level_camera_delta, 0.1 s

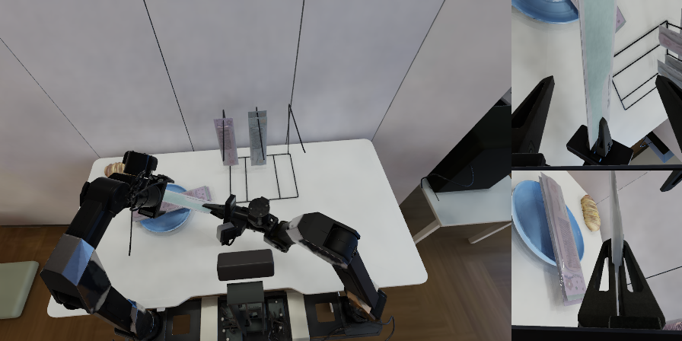R -160 730 360, -96 0 29, 15 -86 49, 5. L -272 685 373, 14 88 44, 27 -47 84, 87. Camera 903, -1 83 56, 100 2 0

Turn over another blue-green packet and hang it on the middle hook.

R501501501446500517495 L500500500500500500499
